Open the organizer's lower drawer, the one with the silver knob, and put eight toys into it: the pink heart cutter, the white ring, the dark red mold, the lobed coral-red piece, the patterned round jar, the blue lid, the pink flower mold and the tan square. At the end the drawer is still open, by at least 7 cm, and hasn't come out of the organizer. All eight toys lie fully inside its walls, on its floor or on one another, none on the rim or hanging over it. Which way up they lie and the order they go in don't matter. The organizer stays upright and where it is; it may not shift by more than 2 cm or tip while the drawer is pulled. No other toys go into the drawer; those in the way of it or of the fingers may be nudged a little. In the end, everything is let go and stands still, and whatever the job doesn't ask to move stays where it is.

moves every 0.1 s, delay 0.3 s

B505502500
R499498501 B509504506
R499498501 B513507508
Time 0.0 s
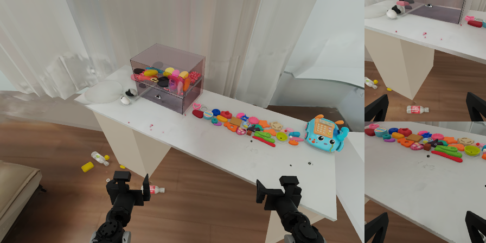C547 R580656322503539592600499497089e570641164 L457649325505533594600499495089e458641166 E500547

R500498501 B516508509
B518509510
B518510510
B518510510
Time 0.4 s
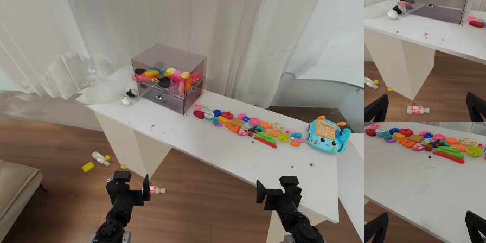C547 R578659324502539592600499498089e570643165 L455651325504533594600499497089e458644166 E500547

B518510510
B518510510
B518509510
B518509510
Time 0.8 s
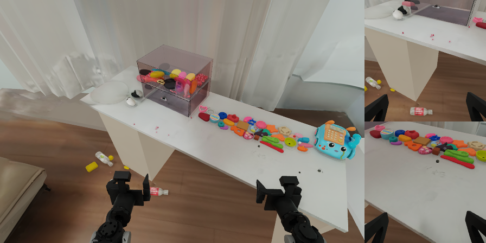C547 R577655328503539592600499498089e568640169 L454648330504533594600499496089e456640170 E500547

B518509510
B518509510
B518510510
B518510510
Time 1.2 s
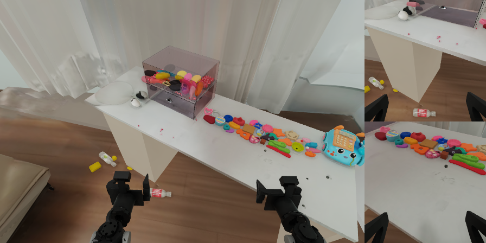C547 R579659322502539592600499498089e571644164 L456651324504533594600499496089e458644165 E500547

B518510510
B518510510
B518509510
B518509510
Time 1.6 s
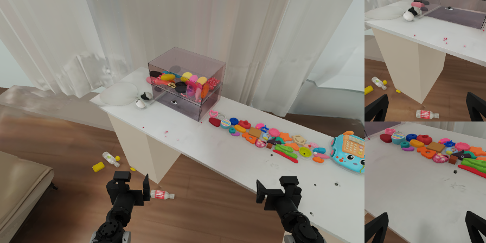C546 R580656325502539592600499498089e571641167 L457648328504533594600499496089e459641168 E500547

B518509510
B518509510
B518510510
B518510510
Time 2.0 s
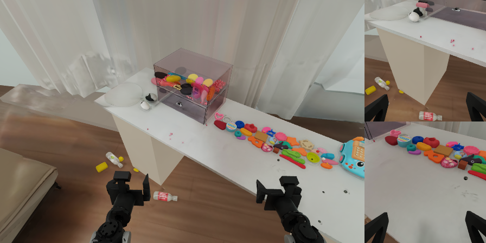C548 R581663324502539592600499498089e574648165 L458656326503533594600499497089e461648166 E500547

B518510510
B518509510
B518509510
B518509510
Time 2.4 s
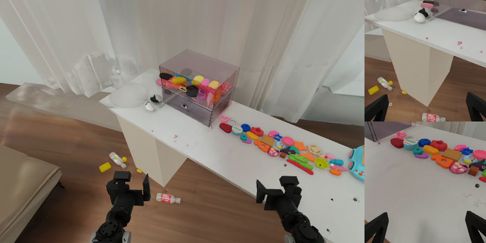C547 R578658326502539592600499498089e571643167 L456651327504533594600499497089e458644168 E500547

B518509510
B518510510
B519510510
B519510510
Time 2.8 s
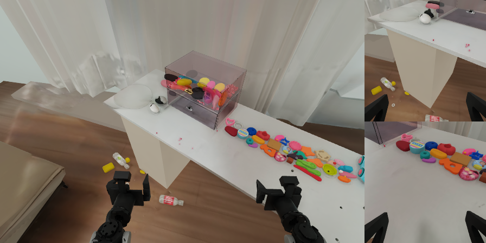C547 R578660324502539592600499499089e571645165 L455652325503533594600499497089e458645165 E500547

B519509510
B518509511
B518509510
B518509510
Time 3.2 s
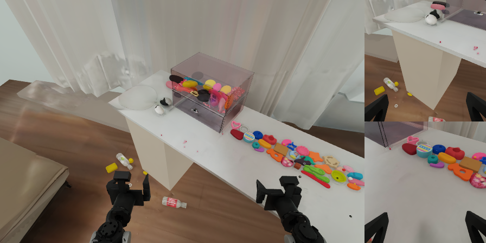C547 R575662328502539592600499499089e568647169 L452654329503533594600499497089e456647170 E500547

B518509510
B518509510
B518509510
B518510510
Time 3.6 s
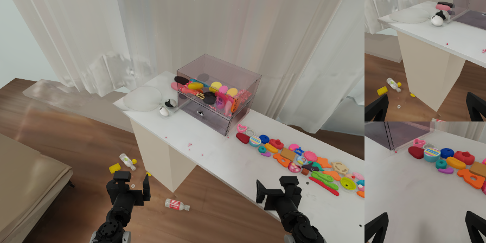C547 R580656327502539592600499498089e573641169 L458649329504533594600499497089e460641169 E500547

B518510510
B518510510
B519509510
B519509510
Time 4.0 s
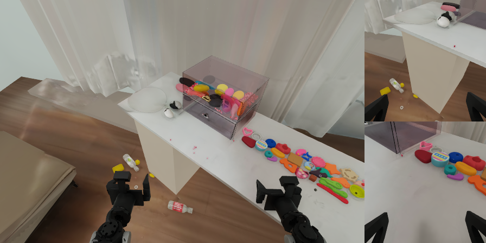C547 R580659325502539592600499498089e572644166 L457652327504533594600499496089e459644168 E500547

B519509510
B518509511
B518509511
B518509510
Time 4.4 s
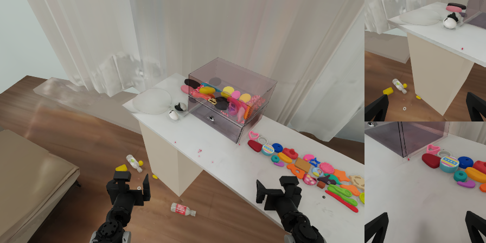C547 R580659323502539592600499498089e572644164 L457652325504533594600499496089e459644165 E500547

B518509510
B518509510
B518509510
B518509510
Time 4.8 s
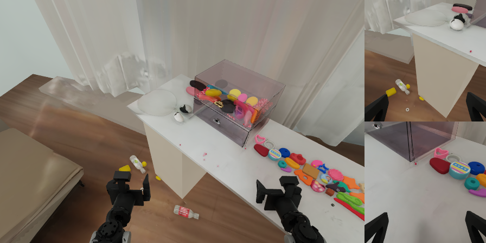C547 R578659325502539592600499498089e571644166 L456652326504533594600499497089e458644167 E500547

B518509510
B519509510
B519510510
B519510510
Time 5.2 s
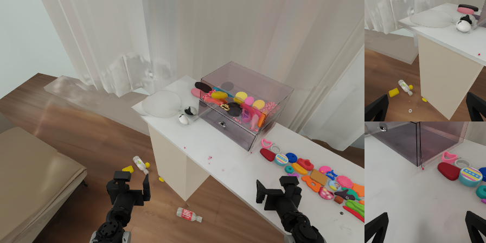C547 R576659322503539592600499498089e568644163 L453652324504533594600499496089e455644165 E500547

B518510510
B518509510
B518509510
B518509510
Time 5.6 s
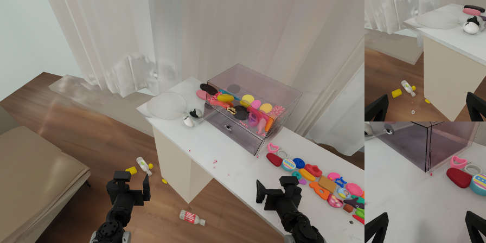C547 R578658326502539592600499498089e571643167 L455650328503533594600499497089e458643168 E500547

B518509510
B518509510
B518509510
B518509510
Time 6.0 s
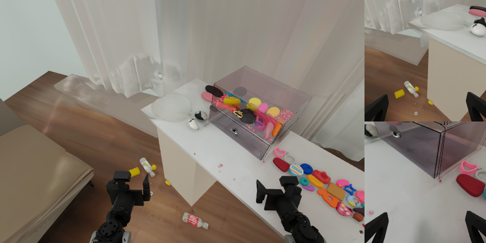C547 R579658326502539592600499498089e572643167 L456650327504533594600499497089e459643168 E500547

B519509510
B519509510
B519509510
B519509510
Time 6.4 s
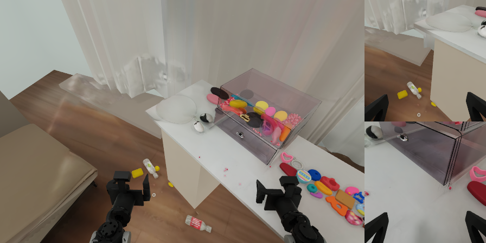C547 R580661324501539592600499499089e573646165 L457654325503533594600499497089e461646165 E500547

B518509510
B518509511
B518509510
B518509510
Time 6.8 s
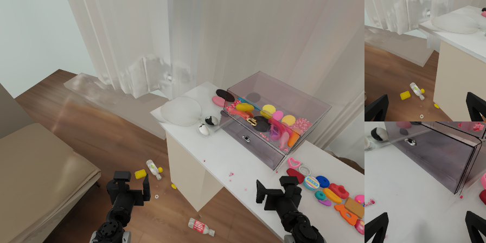C546 R579661324502539592600499498089e571646165 L456653326504533594600499496089e458646166 E500547

B518509510
B518509510
B519509510
B514507507
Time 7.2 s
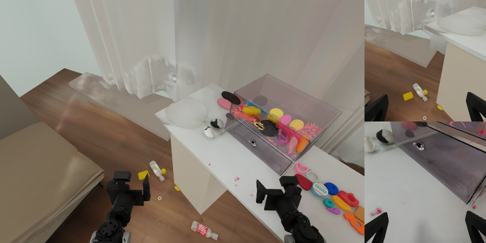C547 R579661325501539592600499499089e572646166 L456653326503533594600499497089e460646167 E500547

B510504504
B506502502
hold
hold
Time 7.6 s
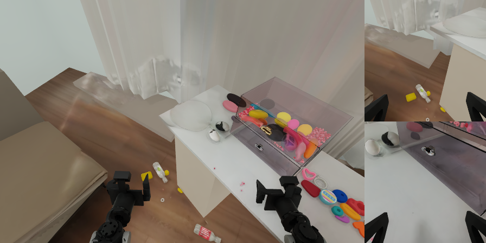C547 R579657325502539592600499498089e571642166 L456650327504533594600499496089e458643167 E500547

hold
E274542
E274542
E311516
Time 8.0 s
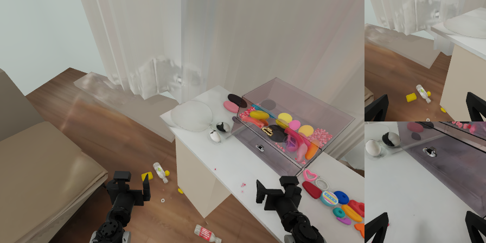C547 R579657324502539592600499498089e571642165 L456650326504533594600499496089e458643167 E491549

E383500
E455500
E494500
hold
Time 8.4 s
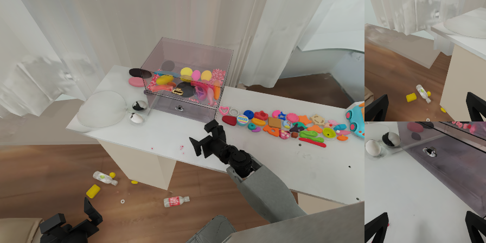C556 R518660346448539576582499557089e605645212 L418652275448533579583499556089e513645147 E462555

hold
R503493494503496495476 L509501510501503500473
R505486489507491490476 L517502521501507501473
R508482486509488488488 L522503527502509501485
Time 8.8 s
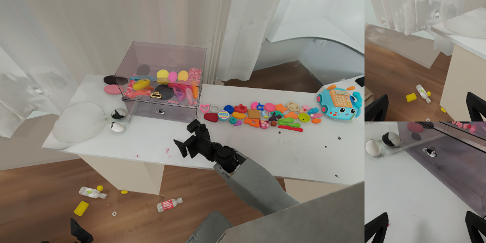C555 R500655344437539568573499568089e607640226 L411648260437533570574499567089e524640147 E455555

R509483486509489487500 L519503524501509501500
R509485488508489487500 L518502524501509501500
R507485488507488488500 L519502525502509502500
R509486490507488487500 L520502526502508502500
